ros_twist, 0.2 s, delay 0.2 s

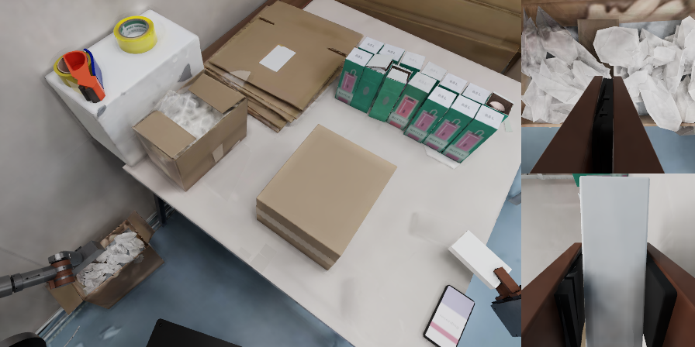R 486 -692 823, 77 63 0, 0 0 -100, 22. L 263 581 376, 19 17 -97, 87 -49 8, 0. Camera 133 -151 1678, 47 14 -87, 29 -96 1

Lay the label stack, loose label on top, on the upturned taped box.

right_twist: {linear: {x: -0.010, y: 0.010, z: 0.034}, angular: {x: 0.00, y: 0.00, z: 0.00}}
right_gripper: {position: 0.000}
left_twist: {linear: {x: 0.010, y: -0.027, z: 0.030}, angular: {x: 0.01, y: 0.01, z: 0.00}}
left_gripper: {position: 0.000}
